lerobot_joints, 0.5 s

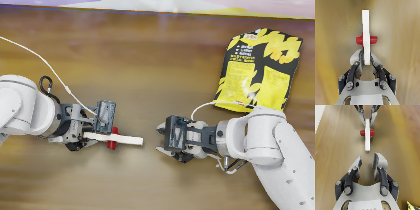R joints -60 -55 54 -98 -27 -50 55, 404 -9 52, 3 87 -50, 100 -4 0, 31. L joints 31 -39 -19 -95 26 -52 -47, 410 142 33, -2 -53 -85, -100 3 0, 16. Camera 178 -16 1055, 30 2 -96, 6 -100 0
{"right_j1.pos": -60.4, "right_j2.pos": -54.9, "right_j3.pos": 54.1, "right_j4.pos": -97.8, "right_j5.pos": -27.4, "right_j6.pos": -50.2, "right_j7.pos": 55.4, "right_grip.pos": 25, "left_j1.pos": 31.2, "left_j2.pos": -38.8, "left_j3.pos": -18.7, "left_j4.pos": -95.5, "left_j5.pos": 26.1, "left_j6.pos": -52.1, "left_j7.pos": -47.4, "left_grip.pos": 13}

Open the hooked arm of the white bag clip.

{"right_j1.pos": -58.5, "right_j2.pos": -54.8, "right_j3.pos": 49.6, "right_j4.pos": -96.8, "right_j5.pos": -30.2, "right_j6.pos": -48.6, "right_j7.pos": 50.8, "right_grip.pos": 24, "left_j1.pos": 27.7, "left_j2.pos": -38.2, "left_j3.pos": -14.1, "left_j4.pos": -95.5, "left_j5.pos": 26.4, "left_j6.pos": -51.1, "left_j7.pos": -44.3, "left_grip.pos": 0}
